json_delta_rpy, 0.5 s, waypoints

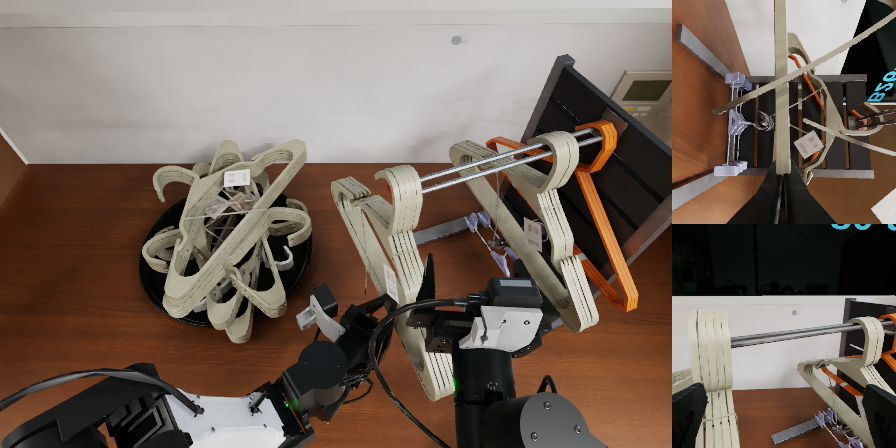R 244 -152 364, 99 -6 14, -6 -100 0, 95. L 295 -79 185, 82 -57 -5, 3 -4 100, 4. Camera -7 -7 779, 60 2 -80, 1 -100 -1

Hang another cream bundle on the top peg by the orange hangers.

{"right": {"position": {"x": -0.1, "y": 0.0, "z": -0.1}, "rotation": {"roll": 0.1, "pitch": 0.0, "yaw": 0.0}}, "left": {"position": {"x": 84.2, "y": -190.9, "z": -13.6}, "rotation": {"roll": -1.8, "pitch": -1.0, "yaw": 0.9}, "grip": 0.00}}
